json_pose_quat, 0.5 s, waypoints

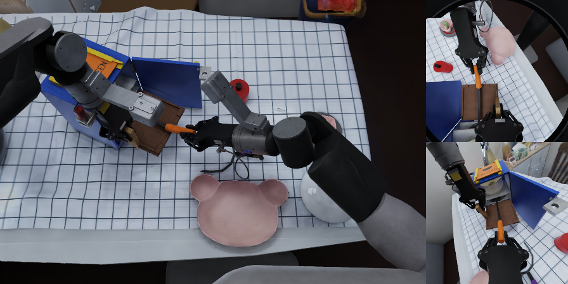R 425 124 144, 32 76 -56, 79 -54 -29, 17. L 419 254 152, -12 -23 -96, -89 45 1, 12. Camera 116 73 856, 37 -1 -93, -1 -100 0
{"right": {"position": [0.425, 0.124, 0.144], "rotation": [0.326, -0.811, -0.351, -0.335], "gripper": 0.017}, "left": {"position": [0.419, 0.254, 0.152], "rotation": [0.114, 0.521, -0.843, 0.067], "gripper": 0.012}}

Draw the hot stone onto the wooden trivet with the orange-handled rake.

{"right": {"position": [0.455, 0.183, 0.144], "rotation": [0.329, -0.814, -0.343, -0.332], "gripper": 0.000}, "left": {"position": [0.420, 0.255, 0.152], "rotation": [0.113, 0.521, -0.843, 0.067], "gripper": 0.000}}
